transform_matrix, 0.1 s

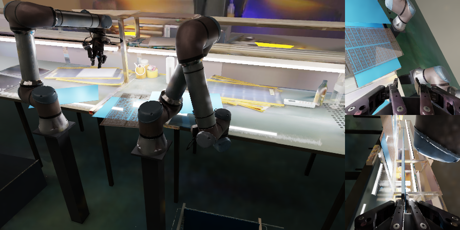R 261 -457 86, 79 61 3, -2 -2 100, 4. L 363 215 257, -66 -18 -73, -73 35 58, 45. Camera -898 -696 743, 83 26 -50, 31 -95 0
right matrix: -0.609 -0.022 0.793 0.261 0.793 -0.022 0.609 -0.457 0.004 1.000 0.031 0.086; gripper: 0.004
left matrix: -0.155 -0.734 -0.661 0.363 -0.918 0.354 -0.178 0.215 0.365 0.579 -0.729 0.257; gripper: 0.045

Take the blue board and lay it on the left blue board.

right matrix: -0.778 -0.016 0.628 0.291 0.628 -0.027 0.778 -0.350 0.005 1.000 0.031 0.100; gripper: 0.000
left matrix: 0.214 -0.632 -0.745 0.375 -0.895 0.180 -0.409 0.259 0.393 0.754 -0.527 0.230; gripper: 0.046
